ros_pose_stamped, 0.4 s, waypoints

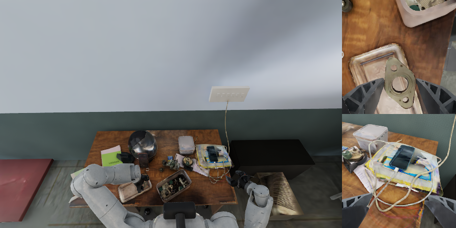R 354 -412 180, 74 30 -60, 38 -93 0, 79. L 320 238 105, 2 -13 -99, -99 -15 0, 46. Camera -71 31 1301, 68 -1 -74, -2 -100 0
right_pose: {position: {x: 0.3540, y: -0.4117, z: 0.1795}, orientation: {x: -0.878, y: -0.170, z: -0.439, w: 0.087}}
right_gripper: {position: 0.0788}
left_pose: {position: {x: 0.3195, y: 0.2378, z: 0.1048}, orientation: {x: 0.755, y: -0.652, z: 0.053, w: 0.043}}
left_gripper: {position: 0.0458}

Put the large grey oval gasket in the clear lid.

left_pose: {position: {x: 0.3130, y: 0.3142, z: 0.0622}, orientation: {x: 0.810, y: -0.583, z: 0.032, w: 0.060}}
left_gripper: {position: 0.0344}
